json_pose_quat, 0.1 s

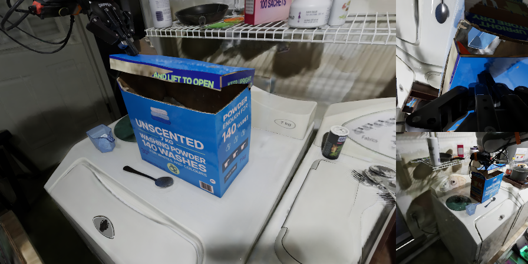R 488 -56 324, 13 -47 -88, 95 30 -2, 0. Camera 194 -504 439, 61 55 -57, 63 -78 -9
{"arm": {"position": [0.488, -0.056, 0.324], "rotation": [0.194, 0.571, 0.782, -0.155], "gripper": 0.000}}

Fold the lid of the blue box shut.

{"arm": {"position": [0.483, -0.068, 0.307], "rotation": [0.161, 0.568, 0.798, -0.117]}}
